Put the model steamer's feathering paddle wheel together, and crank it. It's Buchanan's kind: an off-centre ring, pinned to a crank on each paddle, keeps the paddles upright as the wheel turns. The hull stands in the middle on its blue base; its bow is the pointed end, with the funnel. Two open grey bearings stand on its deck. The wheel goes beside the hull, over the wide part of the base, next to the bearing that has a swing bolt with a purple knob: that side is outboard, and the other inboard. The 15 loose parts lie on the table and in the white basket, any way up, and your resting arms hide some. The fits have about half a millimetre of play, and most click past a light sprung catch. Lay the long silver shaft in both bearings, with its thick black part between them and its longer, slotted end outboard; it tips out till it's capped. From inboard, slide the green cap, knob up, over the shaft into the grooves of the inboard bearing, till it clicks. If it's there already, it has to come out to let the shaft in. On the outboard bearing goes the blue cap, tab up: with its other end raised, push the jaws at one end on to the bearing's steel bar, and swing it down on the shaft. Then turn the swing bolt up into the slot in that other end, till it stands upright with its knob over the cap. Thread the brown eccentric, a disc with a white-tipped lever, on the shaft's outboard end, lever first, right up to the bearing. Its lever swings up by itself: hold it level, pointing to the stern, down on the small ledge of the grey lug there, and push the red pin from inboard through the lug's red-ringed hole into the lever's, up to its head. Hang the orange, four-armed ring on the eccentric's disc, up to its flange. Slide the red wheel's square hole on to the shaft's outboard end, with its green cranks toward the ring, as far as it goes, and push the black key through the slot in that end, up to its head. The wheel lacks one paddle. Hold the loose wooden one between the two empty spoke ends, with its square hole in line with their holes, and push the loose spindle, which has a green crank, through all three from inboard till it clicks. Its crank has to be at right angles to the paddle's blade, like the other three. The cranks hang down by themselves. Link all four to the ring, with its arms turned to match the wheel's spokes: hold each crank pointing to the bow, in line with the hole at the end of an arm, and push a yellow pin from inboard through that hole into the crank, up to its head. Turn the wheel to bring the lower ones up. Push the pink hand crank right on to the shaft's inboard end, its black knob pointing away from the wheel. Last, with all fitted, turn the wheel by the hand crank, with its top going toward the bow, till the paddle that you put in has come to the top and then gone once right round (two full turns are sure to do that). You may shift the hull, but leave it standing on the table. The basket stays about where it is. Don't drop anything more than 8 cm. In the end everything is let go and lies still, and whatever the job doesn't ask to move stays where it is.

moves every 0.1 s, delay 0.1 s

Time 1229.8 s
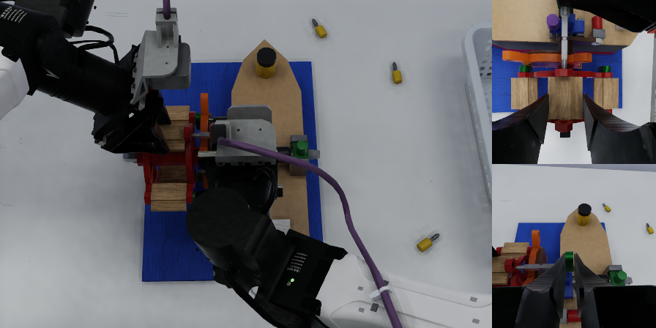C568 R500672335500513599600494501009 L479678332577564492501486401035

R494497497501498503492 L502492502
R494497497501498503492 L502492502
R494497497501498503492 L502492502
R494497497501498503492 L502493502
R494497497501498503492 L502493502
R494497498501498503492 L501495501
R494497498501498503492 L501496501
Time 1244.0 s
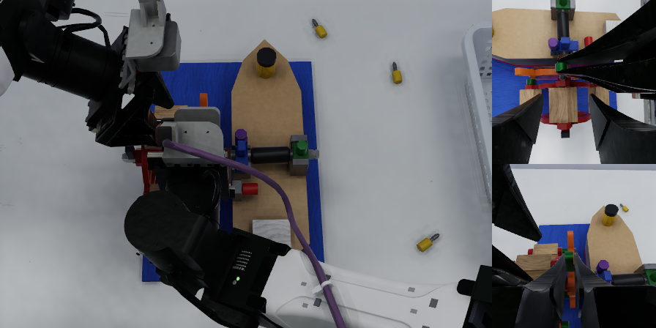C568 R487671334501512599600497500009 L481668332582556491498487401049

R505499496 L476515505501497509500
R505499497 L476515505501497509500
R505499498 L476515505501497509500
R505499500 L478514504500497509500
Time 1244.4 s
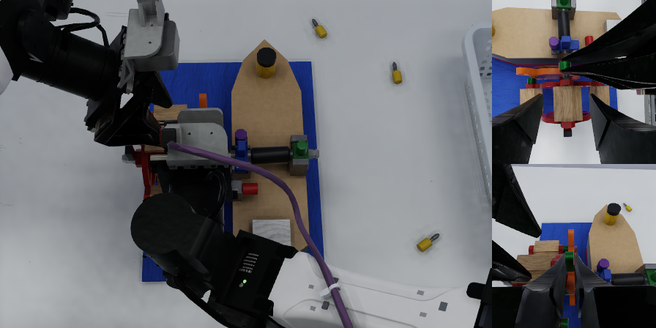C568 R487671333497513599600498504009 L479668332582556492499488401049

R505499500 L483514502500498509500
R505499500 L489513500499499508500
R505499500 L492512500500500507500
R505499500 L492511500500499507500
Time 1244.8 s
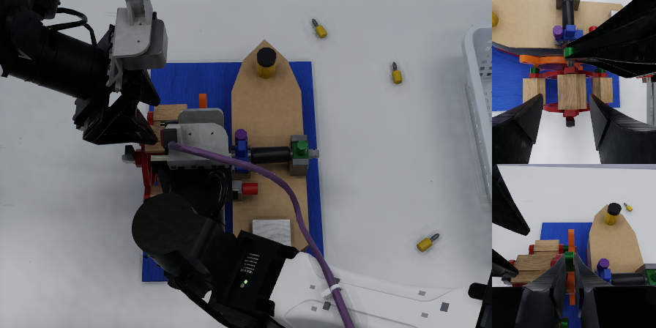C568 R487671333497513599600498504009 L477669333581558493500488401049

R505499500 L492511501500499507500
R505499500 L493510501499499507500
R505499500 L493510501499499506500
R505499501 L493510501499499506500
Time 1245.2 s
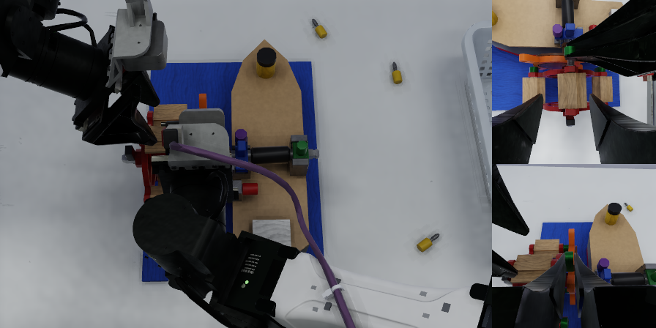C568 R487671333496513599600498504009 L477669333581559493500488401049

R504499501 L493510502500499506500
R503499501 L494510502500499506500
R503499501 L493510502500499506500
R503499501 L493510502500499506500
R503499501 L493510502500499506500
R504499501 L493510502500499506500
R503499501 L493510502500499506500
R503499501 L494509501500499505500
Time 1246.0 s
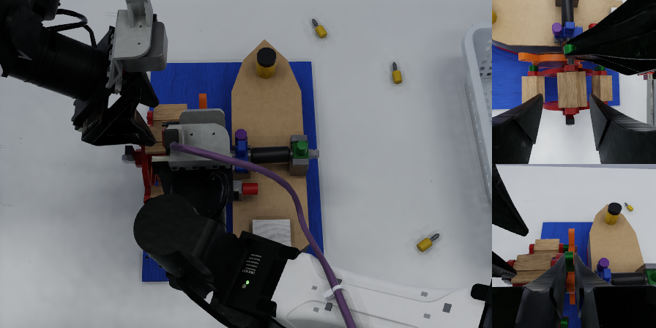C568 R487671333496513599600498504009 L476669333580560493500488401049

R503499501 L496507501499499504500
R503499501 L498506500
R503499501 L499505499
R503499501 L499504499
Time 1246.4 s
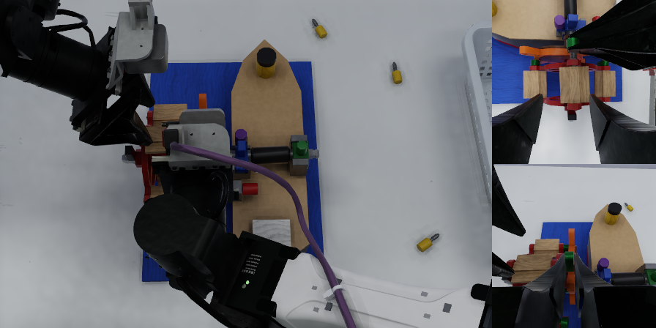C568 R487671333496513599600498504009 L475670333578562494501489401049

R503499501 L499504499
R503499501 L500504499
R503499501 L500504499
R502499500 L500504499
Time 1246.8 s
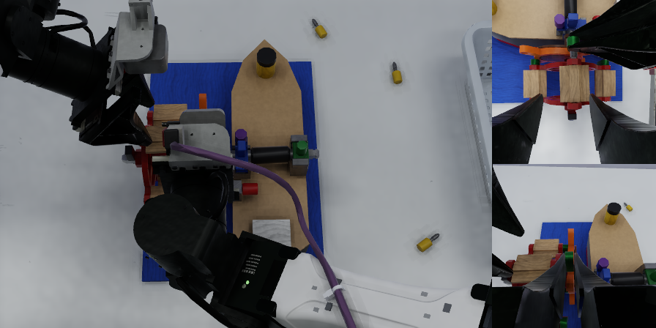C568 R487671333497513599600498504009 L475670333578563494501489401049

R502499501 L500504499
R502499500 L500504499
L500503499
L500503499
L500503499
R500500501 L500503499
R499500502500502501492 L500503499
R496500501 L500503499
R494500500 L500502499
R494499500
R492499501
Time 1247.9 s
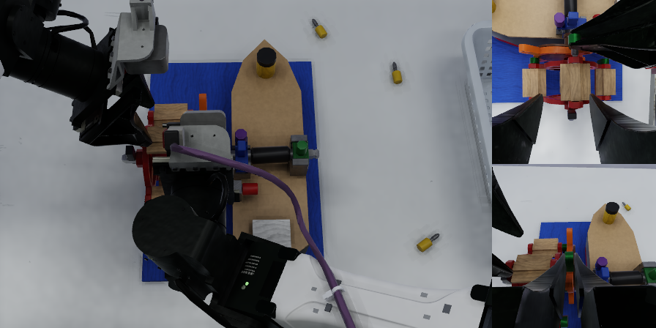C568 R487671333498513599600498503009 L475671333578563494501488401049

R490499502
R489499503
R488500503
R488500503500500503492
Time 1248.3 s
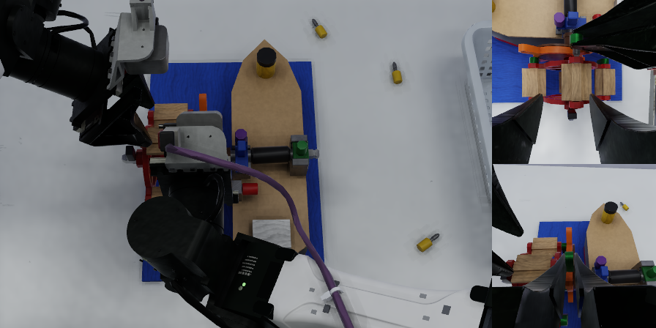C568 R487671332499513599600496502009 L475671333578563494501488401049

R488500502500500503492
R488500502500499503492
R488500502500499504492
R488501502501499504492
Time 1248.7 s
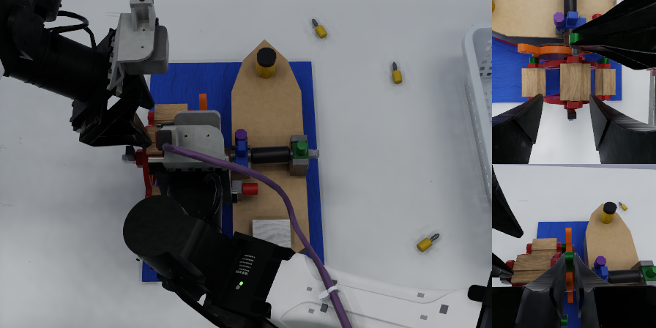C568 R487671332500513599600496501009 L475671333578563493501488401049

R489501502501499504492
R489501502500499504492
R488500502500499504492
R488500502500499504492
R488500502501499504492
R488500502501499503492
R488500502501499503492
R488500502501499503492
R488500503500499504492
R488500503500499504492
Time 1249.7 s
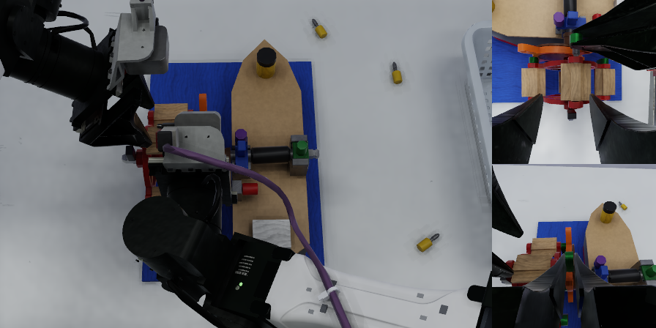C568 R487671332500513599600496500009 L475671333578563493501488401049

R489500502500498504492
R490500502500498504492
R490500502500498503492
R490500502500498503492
R490500502500498503492
R491500502500498504492
R490500502500498503492
R491500501500498503492
R491500501500498504492
R491499501500498504492
